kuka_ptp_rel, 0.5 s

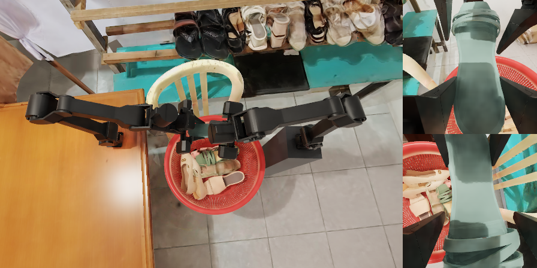R joints 9 94 82 -63 20 10, 4 -48 152, 30 29 -91, 95 -11 28, 86. L joints 0 70 37 1 0 2, 5 29 145, 2 -84 -53, -100 1 -4, 48. Camera -229 16 921, 27 2 -96, 1 -100 -1

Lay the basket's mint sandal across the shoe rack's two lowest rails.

R: PTP_REL {A1 0.40, A2 -0.26, A3 2.27, A4 -2.67, A5 0.20, A6 0.84}
R: GRIP(77.7)
L: PTP_REL {A1 0.15, A2 0.12, A3 0.13, A4 0.28, A5 -0.17, A6 -0.21}
L: GRIP(7.8)
